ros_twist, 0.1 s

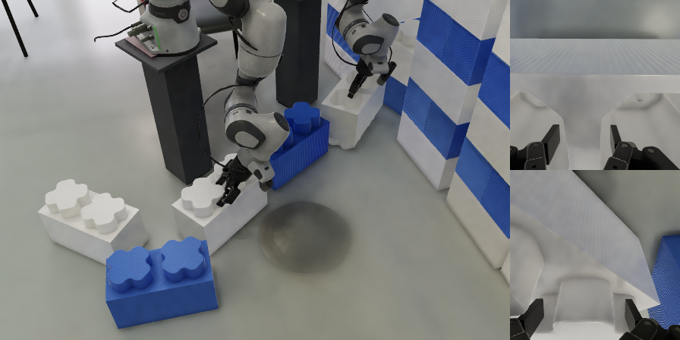R 283 -427 179, -38 -46 -80, 77 -63 0, 88. L 249 310 182, -29 -8 -95, 26 -96 0, 59. Camera 1220 -1088 1367, -54 48 -69, 69 72 -5

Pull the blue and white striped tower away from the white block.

right_twist: {linear: {x: 0.000, y: 0.000, z: 0.000}, angular: {x: 0.01, y: -0.02, z: 0.02}}
right_gripper: {position: 0.088}
left_twist: {linear: {x: 0.000, y: 0.000, z: 0.000}, angular: {x: 0.00, y: 0.00, z: 0.00}}
left_gripper: {position: 0.060}
